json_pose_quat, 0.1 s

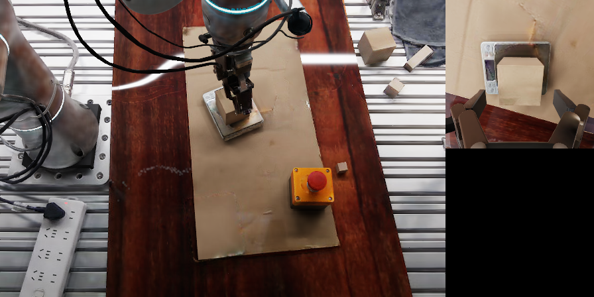R 375 63 101, -1 0 -100, 42 -91 0, 82. Camera 365 -354 843, -1 37 -93, 100 1 0
{"arm": {"position": [0.375, 0.063, 0.101], "rotation": [0.001, 0.977, 0.214, -0.003], "gripper": 0.082}}

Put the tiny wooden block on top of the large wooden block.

{"arm": {"position": [0.380, 0.065, 0.113], "rotation": [0.001, 0.977, 0.214, 0.003], "gripper": 0.083}}
